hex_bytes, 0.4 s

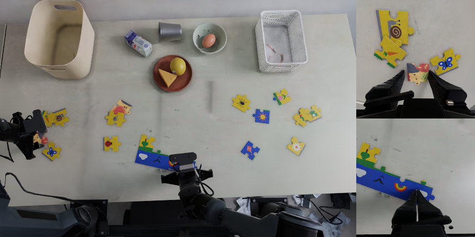R 27 819 1, -6 92 38, 99 2 11, 0. L -501 822 104, 0 100 0, 41 0 -91, 60. Camera 834, 0 98 21, 100 0 0

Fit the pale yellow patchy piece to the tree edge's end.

800800800800800800FFF7FA7EE7F58177FE8027D4
